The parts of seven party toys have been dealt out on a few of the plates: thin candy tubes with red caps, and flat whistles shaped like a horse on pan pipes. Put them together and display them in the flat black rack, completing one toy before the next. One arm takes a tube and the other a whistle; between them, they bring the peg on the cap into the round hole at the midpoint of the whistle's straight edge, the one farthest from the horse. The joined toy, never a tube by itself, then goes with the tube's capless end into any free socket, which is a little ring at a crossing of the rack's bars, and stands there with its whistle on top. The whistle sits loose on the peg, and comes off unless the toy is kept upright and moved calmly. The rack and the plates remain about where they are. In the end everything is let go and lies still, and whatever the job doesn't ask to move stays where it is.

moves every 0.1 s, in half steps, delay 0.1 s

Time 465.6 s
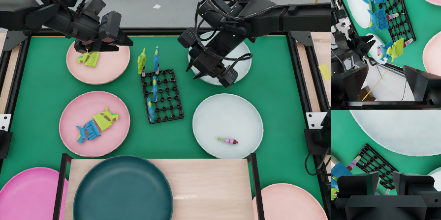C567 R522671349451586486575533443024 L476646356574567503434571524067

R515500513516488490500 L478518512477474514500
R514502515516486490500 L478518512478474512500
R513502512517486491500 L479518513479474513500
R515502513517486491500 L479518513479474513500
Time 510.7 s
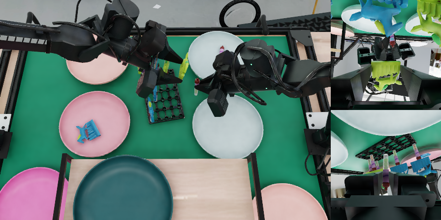C567 R523663336418555516468479408010 L515644337591539483514509599054

R494492505510490503492 L510496503502504492490
R494492505508492502492 L510496503502504492490
R494490505510490503492 L511496503500504492490
R494488507511490503492 L513494504501504490490
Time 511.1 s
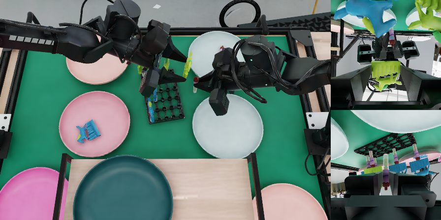C567 R522662337417553514474485405010 L518643338592534481517506598054

R494488505510490503492 L511494503500504492490
R494490505508492502492 L510496503502504494490
R495490503508492502492 L508494502502502494490
R495490503508492502492 L508494500502502492490
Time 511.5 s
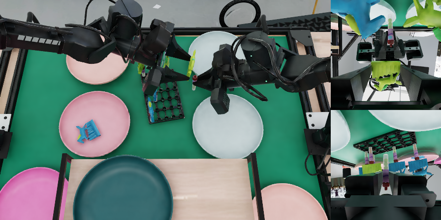C567 R522661338415552512480490402010 L520643339593530480520505598054

R495490503507492504492 L508494502502504492490
R496490501507492504492 L508494500500504492490
R495490503508494502492 L510492503500504492490
R497492503508494502492 L510492503502502492490
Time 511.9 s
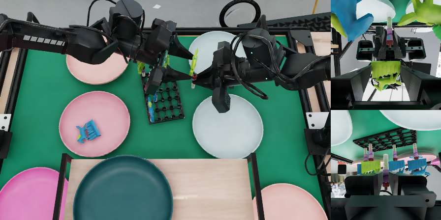C567 R521660338414550510485494401010 L521642339594525478522502598054

R497490503508494502492 L506494502
R498490501510492503492 L508490502502504492490
R496486501511488503492 L510486503502508486490
R498488501508492502492 L506490502501506490490
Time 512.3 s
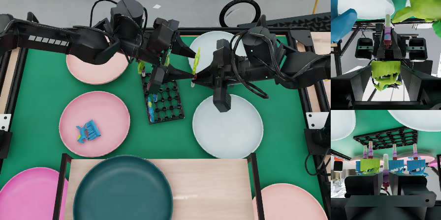C567 R521659338413549508491500400010 L523641340595520476525500597054

R498492501 L502494499
R498496499
R498494501
R498494499
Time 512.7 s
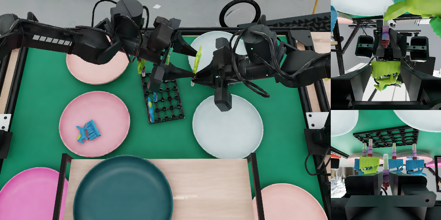C567 R521659338413549507493501400010 L523641340595519475526500597054

R498494499
hold
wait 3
R501488498
R502478501498500499492
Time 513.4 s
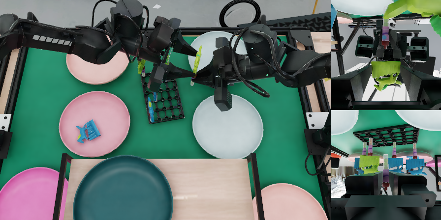C567 R521658338413548507493502400010 L523641340595519475526500597054

R500470500
R501470498498500501492
R501480498
R500486500
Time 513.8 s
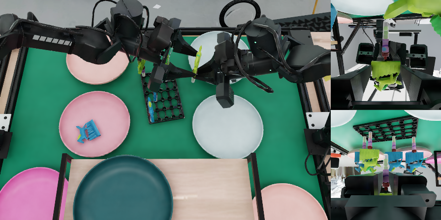C567 R521653338413548506493500400010 L523641340595519475526500597054

R498494501
R494496505
R498498506
R502498507
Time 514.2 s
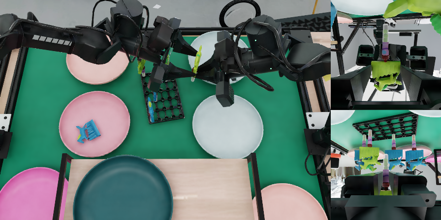C567 R520652339413548506493500400010 L523640340595518475526499597054

R505498504
R506496500
R504498495
R500498492
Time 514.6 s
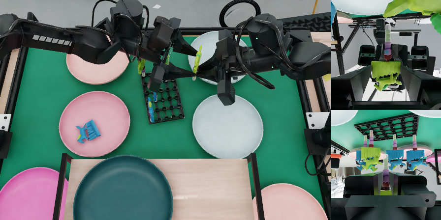C567 R521652339413549506492499400009 L523640340595518475526499597054

R497498495
R495498496
R496494501
R494496505
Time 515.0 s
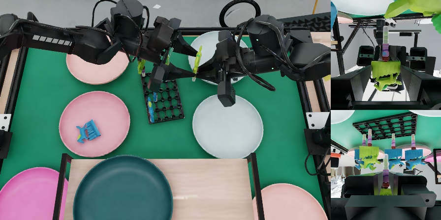C567 R521652338413548506492500400009 L523640340595518475526500597054

R498494506
R501494504
R500494500
R500492500
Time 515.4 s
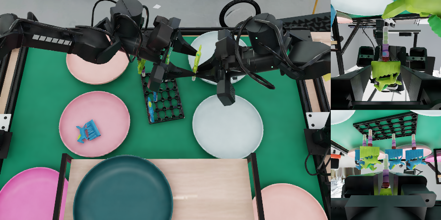C567 R521651339413549506493499400009 L523640340595518475526500597054

R500494500
R500496500
hold
hold
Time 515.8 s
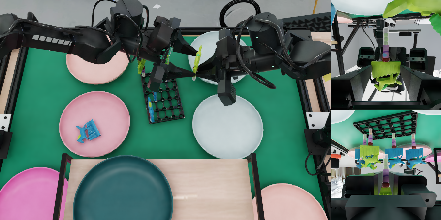C567 R521651339413549506493499400009 L523640340595518475526499597054

hold
L499500502500498500515
L500502500500500500515
L500500500500500500513
hold
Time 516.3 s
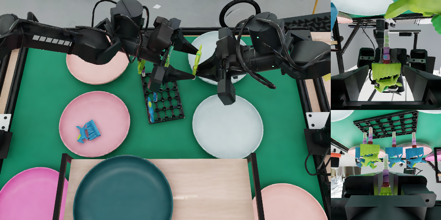C567 R521650339412548506493500400009 L523641339595519475526500597067

hold
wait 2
L491492502
L482488505
L475484507
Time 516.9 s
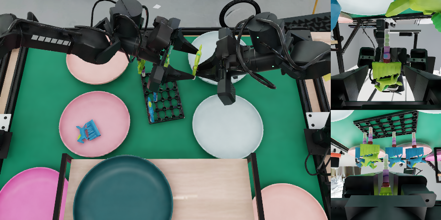C567 R521650339413548506493500400009 L522639340595518475526500597067

L475486507
L475486505
L477484506
L487492502
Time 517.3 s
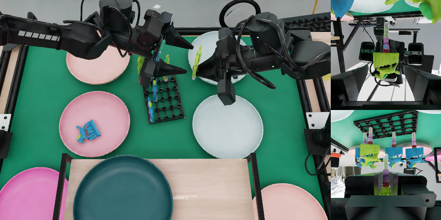C567 R521650339413548506493500400009 L517636341595518475525500597067

L496496501
hold
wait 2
L484482506
L455442509
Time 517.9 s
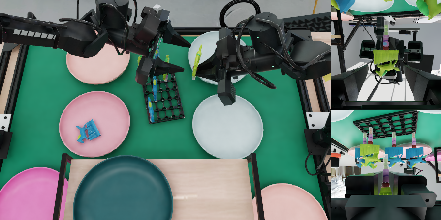C567 R521650339413548506493500400009 L516635341595518475526500597067

L448432513
L469462505
L494492500
hold
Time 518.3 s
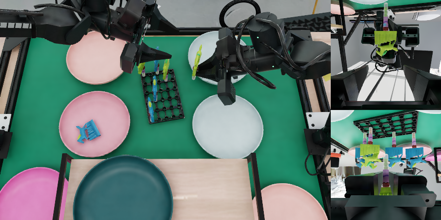C567 R521650339413548506493500400009 L509626343595518475526500597067

hold
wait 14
R492504498500496500492
R475516492500490500492
R457534485499482498492
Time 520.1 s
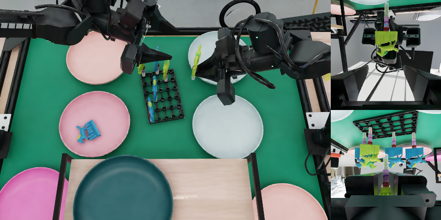C567 R519651338412548504495499400009 L509626343595518475526500597067

R440550476499476498492
R435564468500472500492
R438572463500470500492
R448570463500472500492
